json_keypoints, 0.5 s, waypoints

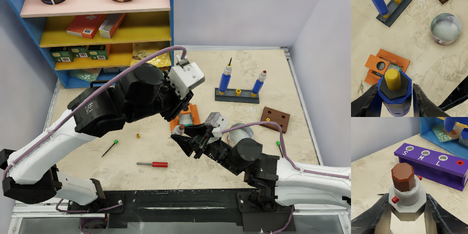R 141 11 309, 55 83 12, 84 -54 -8, 28. L 191 -3 410, 56 -71 -43, -82 -55 -15, 26. Camera -165 22 949, 49 0 -87, -1 -100 0
{"right": {"points": [75.0, -88.3, 294.8, 120.9, 24.0, 310.9, 161.0, -2.1, 307.0]}, "left": {"points": [123.4, 81.7, 461.8, 171.7, -15.9, 406.3, 209.3, 9.6, 413.3]}}

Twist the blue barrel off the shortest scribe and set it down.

{"right": {"points": [74.7, -88.1, 294.9, 132.5, 16.5, 309.8, 149.3, 5.5, 308.1]}, "left": {"points": [278.3, 89.8, 322.0, 330.7, -9.8, 279.2, 347.7, 0.5, 280.9]}}
